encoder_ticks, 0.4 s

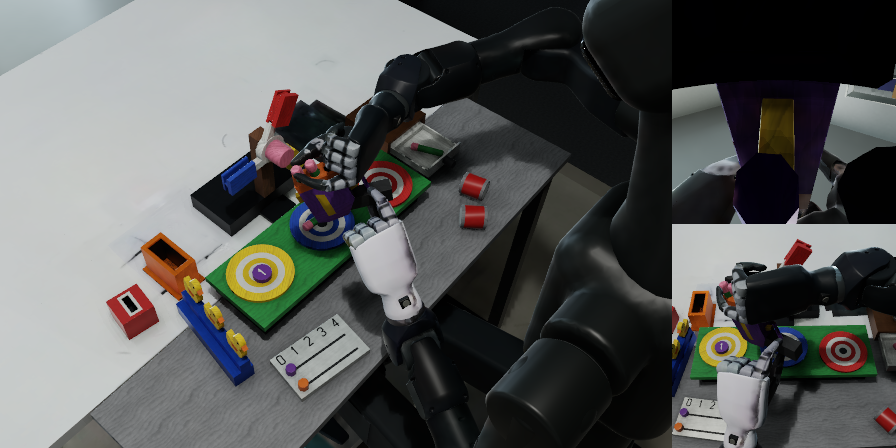R joints -82 -30 75 12 -94 5 -48, 445 130 304, 56 83 0, -83 56 -6, 14, tips 12 101 167, 13 136 184, -2 93 119, -22 96 123, -41 100 123. L joints -4 -1 -22 -13 86 5 46, 380 41 222, 77 -63 6, 1 11 99, 28, tips 31 107 165, 32 157 173, 30 105 106, 50 108 102, 68 113 99. Camera -67 579 1036, 43 -45 -78, -72 -70 0
1111,1712,2905,2189,975,2103,1503,14,12,101,167,13,136,184,-2,93,119,-22,96,123,-41,100,123,1998,2042,1793,1896,3031,2101,2568,28,31,107,165,32,157,173,30,105,106,50,108,102,68,113,99

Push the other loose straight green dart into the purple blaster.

1117,1710,2910,2182,967,2105,1508,33,12,98,168,13,142,186,-2,93,119,-22,96,123,-41,100,123,1994,2044,1797,1904,3026,2100,2581,4,31,106,165,32,157,173,30,105,106,50,108,102,68,113,99
